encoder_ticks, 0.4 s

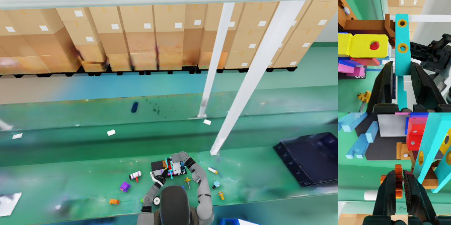R joints -86 -22 55 45 -49 -57 65, 362 -32 119, 28 4 -96, -10 99 1, 9. L joints -2 6 -2 -5 -92 35 -4, 302 27 115, 79 -61 -1, 1 0 100, 22. Camera -47 25 1129, 66 -4 -75, -7 -100 -1
1072,1800,2669,2565,1491,1400,2792,9,2020,2119,2030,1988,997,2448,2007,22

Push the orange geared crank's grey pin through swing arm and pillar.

1067,1802,2671,2567,1493,1390,2787,0,2020,2119,2031,1988,997,2449,2008,37
